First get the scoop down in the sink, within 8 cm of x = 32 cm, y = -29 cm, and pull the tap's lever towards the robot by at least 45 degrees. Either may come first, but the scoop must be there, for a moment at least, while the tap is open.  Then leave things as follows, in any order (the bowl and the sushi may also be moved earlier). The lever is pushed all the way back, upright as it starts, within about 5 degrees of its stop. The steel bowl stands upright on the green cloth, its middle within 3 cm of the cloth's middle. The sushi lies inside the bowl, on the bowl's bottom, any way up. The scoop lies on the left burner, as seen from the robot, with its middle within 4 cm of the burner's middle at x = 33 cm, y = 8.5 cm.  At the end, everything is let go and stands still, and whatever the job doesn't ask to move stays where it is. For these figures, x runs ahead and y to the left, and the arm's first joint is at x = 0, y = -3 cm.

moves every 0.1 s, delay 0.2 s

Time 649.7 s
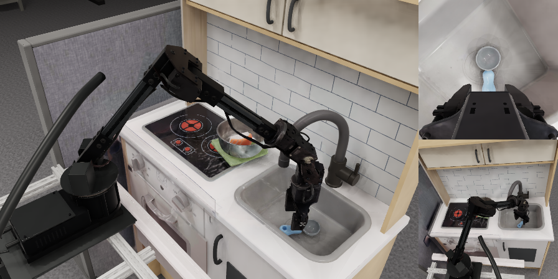C536 R543654392500600501495499600044

hold
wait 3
R498511501
R497523500500500501500
R497528500
R498528500
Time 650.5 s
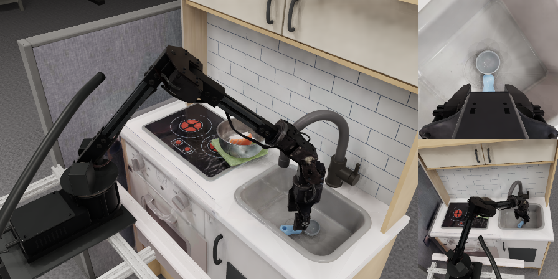C536 R544657392502600501496499600044

R499516500500500501460
R500505500500500500460
R501500500500500499470
R501500500500500499479
R500499500500500500479
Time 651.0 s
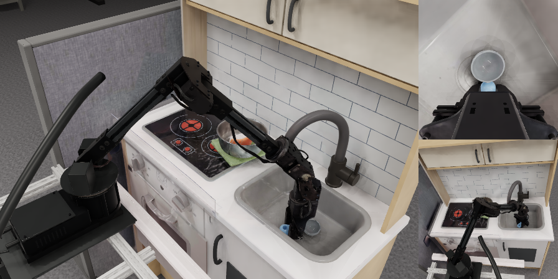C536 R543665392499600501496499600021

R500499500500500500479
R499487499
R497476497499500501490
R499471498
R501469497
R501483497
R500493497
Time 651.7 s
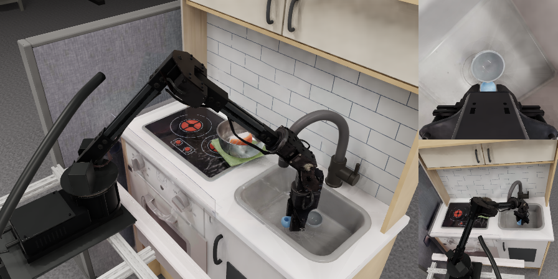C536 R543656392498600501496499600021

R499498498
R499498498
R499498498
R499498498
R499498499
R500499499
R500499499
hold
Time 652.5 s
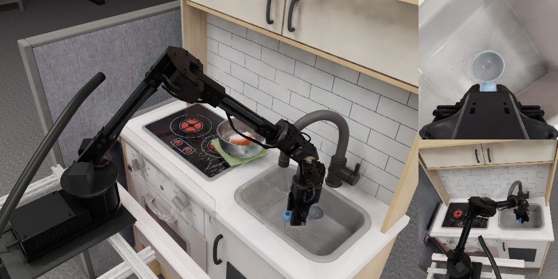C536 R543655392499600501496499600021

hold
R493488493
R485476486
R476463484
R470458487
R471470504
R475484519500499498490
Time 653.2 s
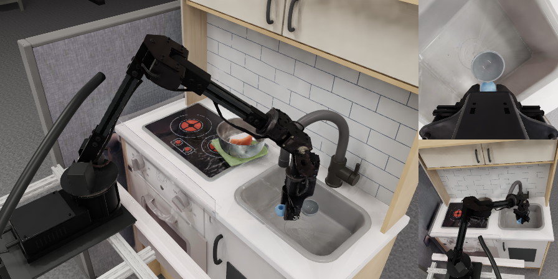C536 R535642387499600501498499600021

R475493527
R482496523
R482496522
R478497525
R474496528
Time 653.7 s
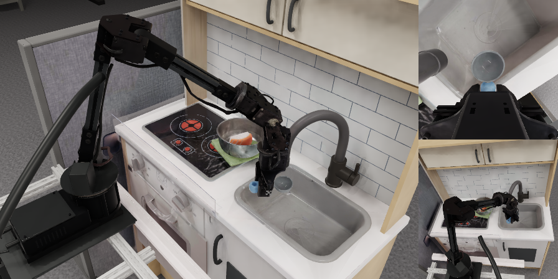C536 R524636395499600501498499600021

R483497521
R482499520
R478499524
R474498529
R482498522
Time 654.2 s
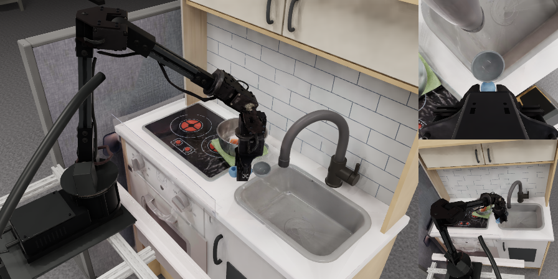C536 R513635406498600501498499600021

R482499520
R478499524
R473498529
R482499521500497499490
R482500519
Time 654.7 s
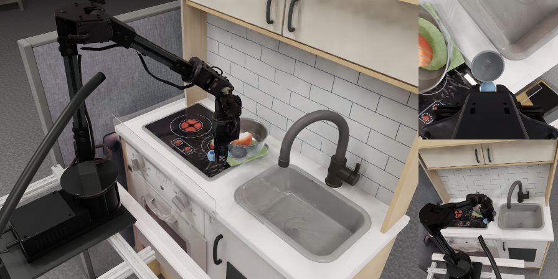C536 R503633418499600500498500600021

R477499523500499501490
R471499528
R480499520
R483501522
R483503528
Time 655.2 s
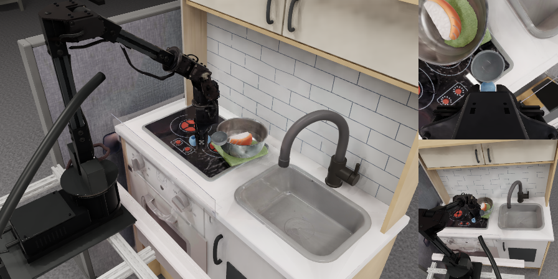C536 R494632428500600501497499600021

R480503534499498501490
R487503524
R491504525
R492506531
R490507537
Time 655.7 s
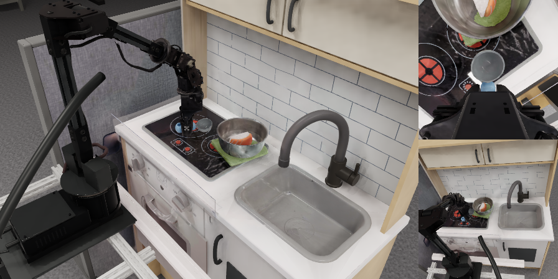C536 R487632441500600501498499600021

R492506525
R495507525
R498508532
R497510537
R497509525
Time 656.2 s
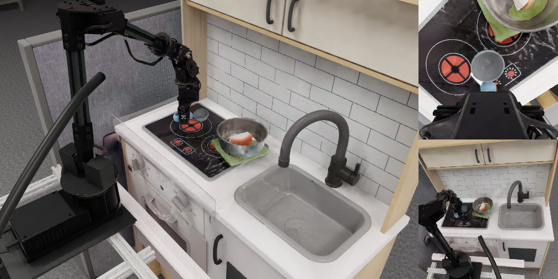C536 R485634456500600501497499600021

R497512519
R498515519500500500490
R499516518
R498512513
R498512507
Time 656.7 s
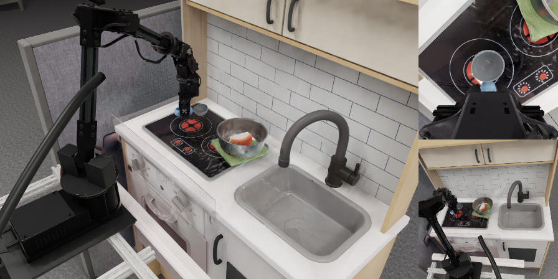C536 R484639466499600500497500600021

R498513502
R498513501
R497512500
R497511499
R497512499
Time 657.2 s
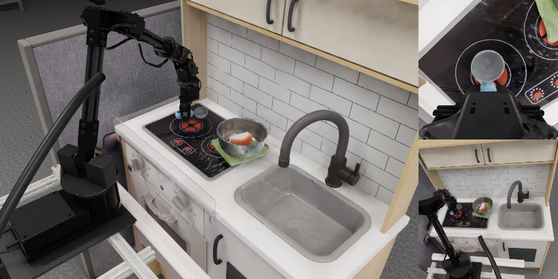C536 R484643469500600501496499600021

R497512499
R497511498
R497508499499500501517
R497505499499500501517
R497504499499500501514
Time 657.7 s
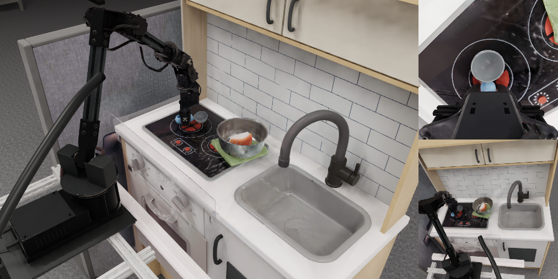C536 R484646469500600501496499600023

R497503500
R497504499
R497504499
R498503499
R498502500
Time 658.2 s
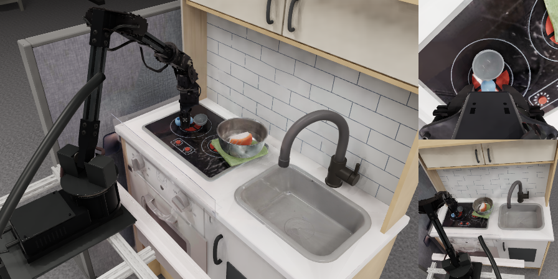C536 R484647469500600500496500600037

hold
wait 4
R501481500
R502462501501500499500
R492452496501500499515
R482445493502499498515
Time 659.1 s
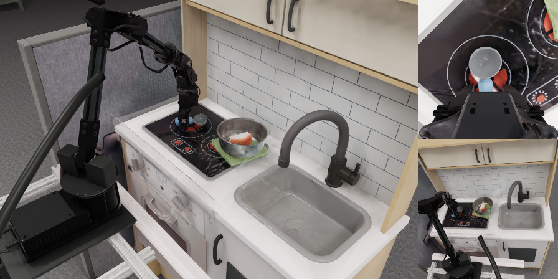C536 R483644467498600497496503600037

R478453490502498498508
R478463490
R488480493
R496491498
R501497499
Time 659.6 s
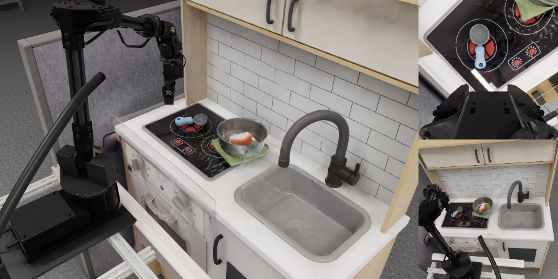C536 R474623464500600501496499600051

R501499499
R501499498
R501498499
hold
hold
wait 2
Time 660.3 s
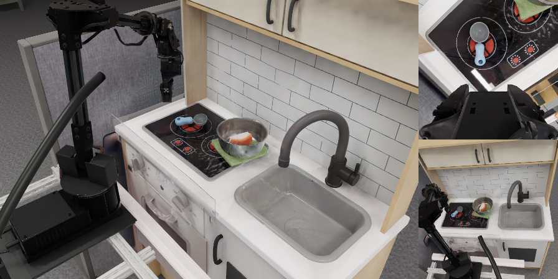C536 R474623464500600500495500600051

hold
hold
hold
hold
hold
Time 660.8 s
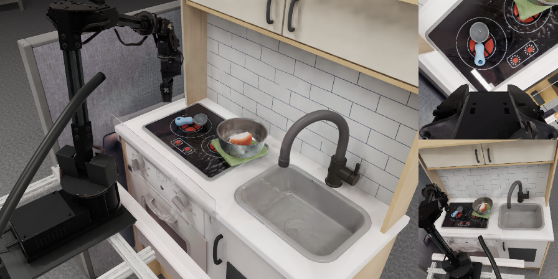C536 R474623464500600500495500600051

hold
hold
hold
hold
hold
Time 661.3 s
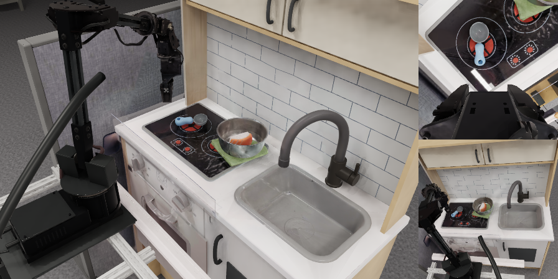C536 R474623464500600500495500600051

done
